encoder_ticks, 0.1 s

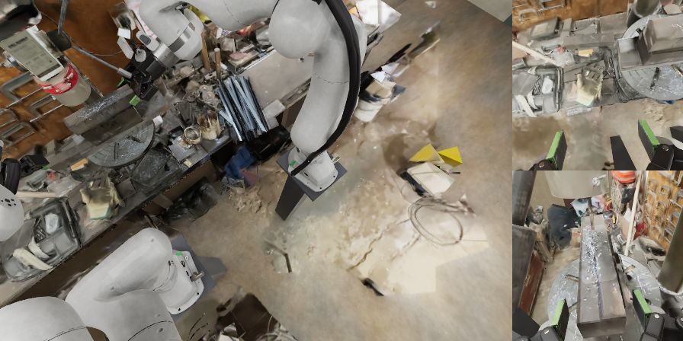R joints 8 9 19 -122 87 126 -123, 498 86 500, 1 93 -38, 100 -1 -1, 80. L joints 4 -62 6 -160 2 127 11, 351 405 588, 48 1 -88, -3 -100 -3, 88. Camera -186 79 1179, 27 -22 -94, -64 -77 0
2141,2146,2261,654,3044,3484,645,80,2098,1339,2116,226,2069,3488,2176,88

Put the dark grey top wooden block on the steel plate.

2146,2151,2263,659,3048,3494,639,40,2098,1339,2116,226,2069,3488,2176,88
